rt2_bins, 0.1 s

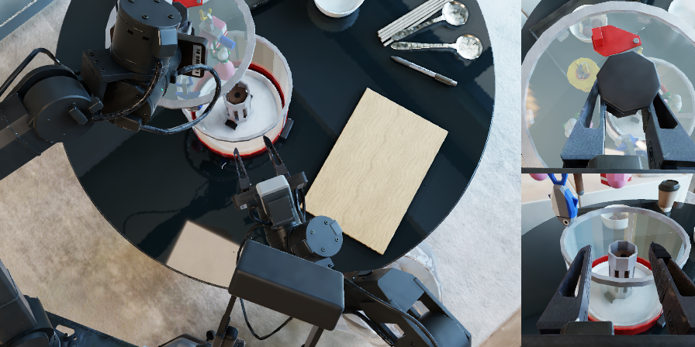R 386 84 226, 77 64 -4, 64 -77 -1, 44. L 479 225 374, 77 13 -63, 16 -99 -1, 26. Camera 239 19 960, 15 6 -99, 34 -94 0

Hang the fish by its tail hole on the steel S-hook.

0 130 117 129 127 129 128 142 129 125 127 128 128 120 255
